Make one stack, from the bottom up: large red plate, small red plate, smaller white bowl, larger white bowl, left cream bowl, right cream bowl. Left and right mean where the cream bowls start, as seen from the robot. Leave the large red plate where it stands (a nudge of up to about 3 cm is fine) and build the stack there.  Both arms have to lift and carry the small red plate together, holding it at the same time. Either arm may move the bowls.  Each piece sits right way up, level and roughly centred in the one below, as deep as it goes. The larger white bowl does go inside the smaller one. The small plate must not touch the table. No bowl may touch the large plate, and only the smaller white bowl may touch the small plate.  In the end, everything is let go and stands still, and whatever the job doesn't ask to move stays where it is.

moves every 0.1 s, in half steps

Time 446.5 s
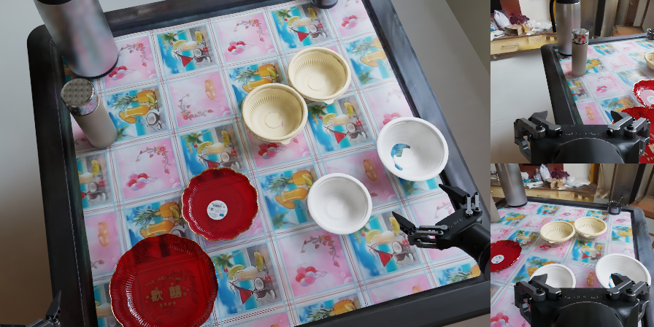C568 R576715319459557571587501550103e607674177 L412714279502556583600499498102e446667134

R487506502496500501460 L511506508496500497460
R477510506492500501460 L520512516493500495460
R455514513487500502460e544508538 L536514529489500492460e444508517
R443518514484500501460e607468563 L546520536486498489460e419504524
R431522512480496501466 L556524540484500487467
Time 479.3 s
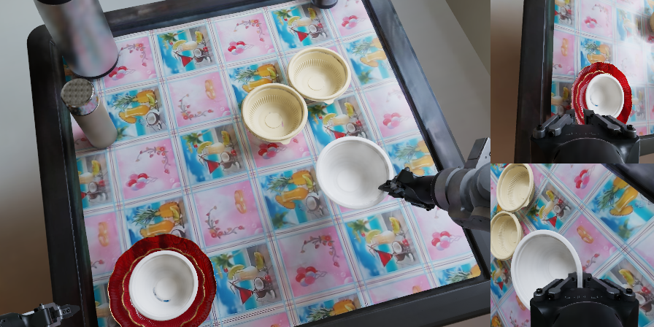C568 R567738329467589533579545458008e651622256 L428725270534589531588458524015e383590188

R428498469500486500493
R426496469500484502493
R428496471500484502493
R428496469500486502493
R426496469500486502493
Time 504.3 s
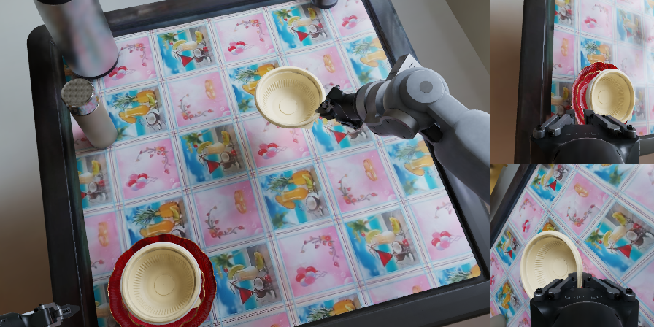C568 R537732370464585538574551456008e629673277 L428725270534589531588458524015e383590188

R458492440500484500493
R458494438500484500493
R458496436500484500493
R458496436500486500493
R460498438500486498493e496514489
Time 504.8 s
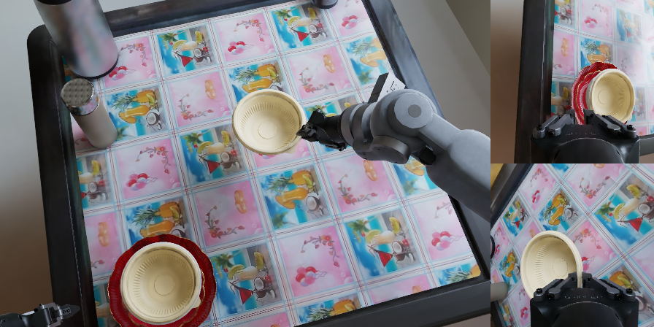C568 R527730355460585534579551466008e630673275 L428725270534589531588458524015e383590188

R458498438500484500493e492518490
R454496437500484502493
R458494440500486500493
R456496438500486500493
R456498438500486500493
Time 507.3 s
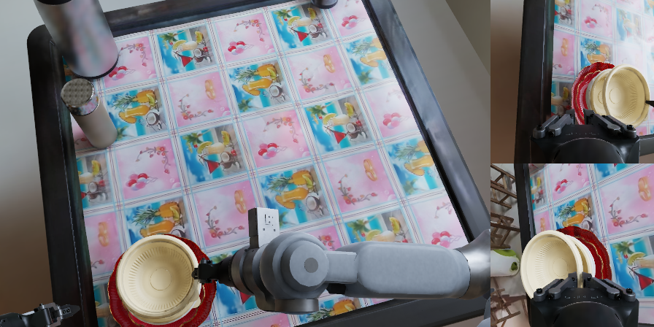C568 R477733286448584512585552507008e604693279 L428725270534589531588458524015e383590188

R499548492
R503540496
R505532497
R503518496
R503510496
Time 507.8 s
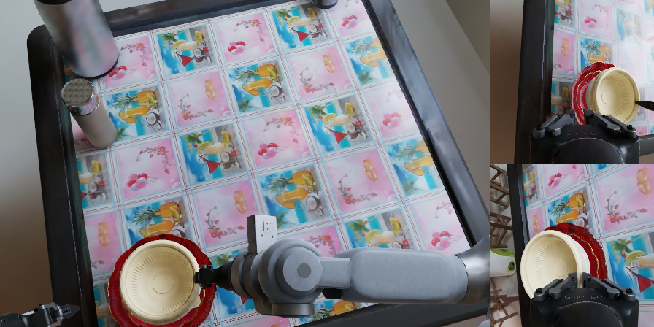C568 R477740286448585512585551507008e605694277 L428725270534589531588458524015e383590188

R502502498500500500514
R500500498500500500511
R500498498500500500509
R500496498e502490514
R510478500500500500517e509484518
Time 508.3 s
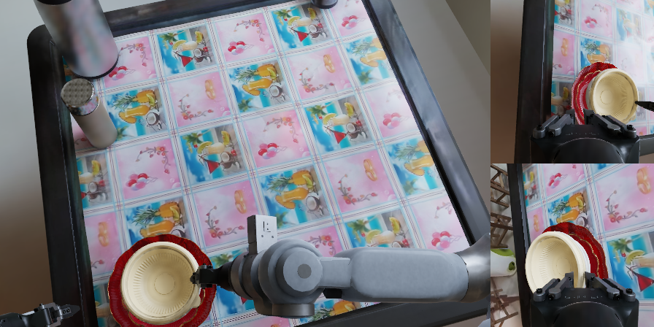C568 R477739285448585512586551506020e606693278 L428725270534589531588458524015e383590188

R520462501500498500516
R532436504500500500512
R542418505
R537416507
R533426506
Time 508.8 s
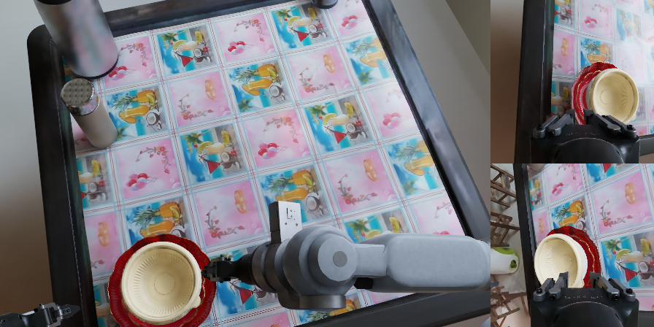C568 R485725285449585511586551506034e611687281 L428725270534589531588458524015e383590188

R519458505e519470520
R505484505e511480516
hold
hold
hold
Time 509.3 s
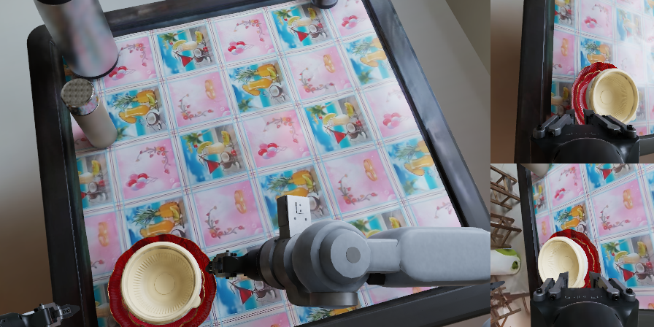C568 R488719286448585512586551507034e613684284 L428725270534589531588458524015e383590188

hold
hold
hold
hold
hold
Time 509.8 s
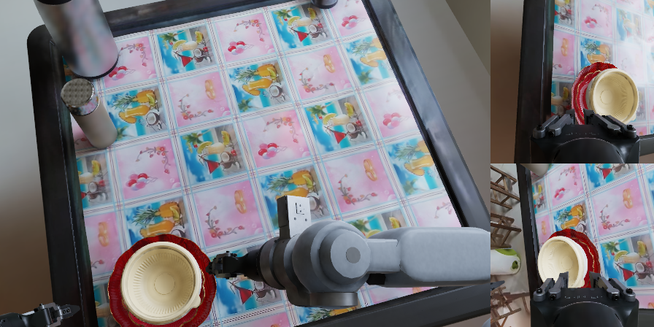C568 R488719286448585512586551507034e613684284 L428725270534589531588458524015e383590188

hold
hold
hold
hold
hold
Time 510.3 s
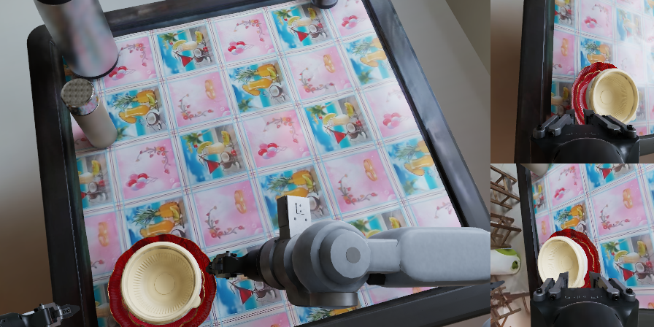C568 R488719286448585512586551507034e613684284 L428725270534589531588458524015e383590188

done
